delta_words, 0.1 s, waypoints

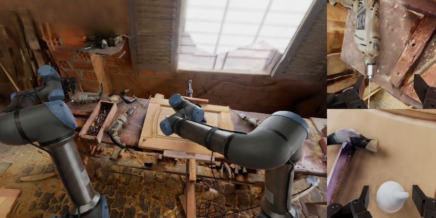R 232 873 702, 49 86 11, 22 0 -98, 61. L -618 812 911, -6 91 41, 24 41 -88, 69. Camera 995, 2 71 70, 100 -3 0

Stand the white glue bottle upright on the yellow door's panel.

R left 5 up 10 tipaway 0 close 1 L near 1 tipaway 0 open 1
